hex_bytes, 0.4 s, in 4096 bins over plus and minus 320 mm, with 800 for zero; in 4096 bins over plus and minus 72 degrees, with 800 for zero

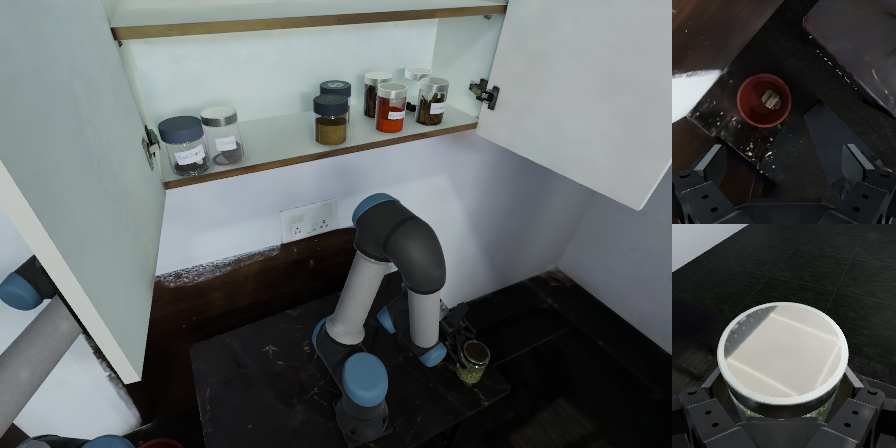R 421 993 618, 62 57 -54, -66 0 -75, 77. L -607 779 602, 0 100 -1, 92 0 -38, 85. Camera 1099, 0 61 79, 100 0 0

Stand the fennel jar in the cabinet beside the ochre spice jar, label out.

83E8037D68008008005B7800800800800800800003
